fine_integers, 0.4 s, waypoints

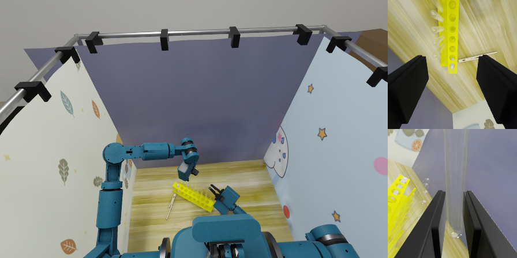R 411 -46 215, 76 66 0, 51 -59 63, 15. L 440 85 321, 1 0 -100, -85 53 -1, 44. Camera -77 71 1258, 68 -3 -73, -5 -100 -2
41114,-4565,21535,-16850,-14188,-22099,1450,44050,8493,32078,-15279,27400,-52,4372

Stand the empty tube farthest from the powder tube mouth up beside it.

40763,1353,21170,-17318,-10114,-18559,871,44035,8507,32058,-15238,27421,-24,4400
